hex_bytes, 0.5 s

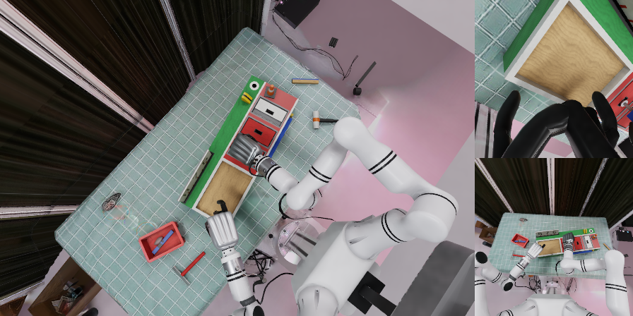R 21 976 176, 1 100 0, -87 1 49, 34, tips -23 90 124, -43 116 151, -31 77 82, -45 76 74, -65 69 67. L -64 957 -53, 12 93 36, -18 -33 92, 83, tips 26 79 135, 43 149 147, 39 79 96, 49 70 65, 58 73 48. Camera 1123, -1 99 15, 100 1 0

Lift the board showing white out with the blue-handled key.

5267FF6857F8800805FFF8008008008008008008008008008008008008008008008008008008008008001C8800800800800800800800800800800800800800800800
